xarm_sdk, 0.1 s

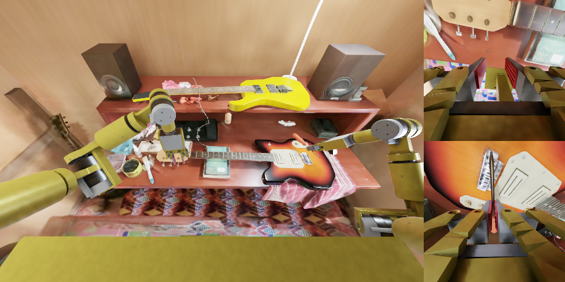R 552 -537 138, 46 21 -86, -42 91 0, 4. L 459 163 156, 0 0 -100, 14 -99 0, 34. Base. Head 0 49. Camera 62 0 754, 66 0 -75, 0 -100 0
right.set_servo_cartesian([551.9, -537.1, 138.3, -179.9, 30.3, -155.2])
right.set_gripper_position(42)
left.set_servo_cartesian([458.8, 162.6, 155.6, -179.8, 0.0, 7.9])
left.set_gripper_position(350)
base.move(0.0, 0.0, 0.0)
head.move(0.0, 48.7)

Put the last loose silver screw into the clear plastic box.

right.set_servo_cartesian([552.3, -594.3, 136.3, -180.0, 30.4, -160.4])
right.set_gripper_position(0)
left.set_servo_cartesian([458.4, 167.9, 148.0, -179.9, -0.1, -5.4])
left.set_gripper_position(341)
head.move(0.0, 48.6)
